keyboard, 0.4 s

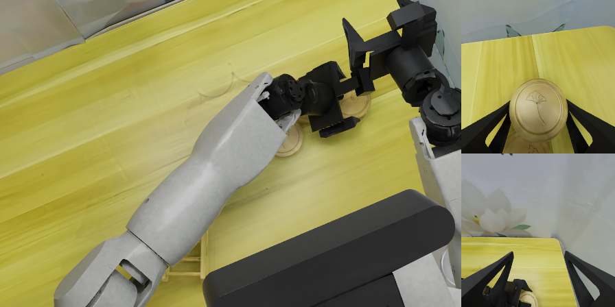R 221 993 394, -36 34 87, 92 -2 39, 89. L 216 1223 317, 67 72 16, 23 0 -97, 79. Camera 1249, 0 98 17, 100 0 0

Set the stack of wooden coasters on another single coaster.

R> x1 L> a2 f5 w1 k1 j3 z11
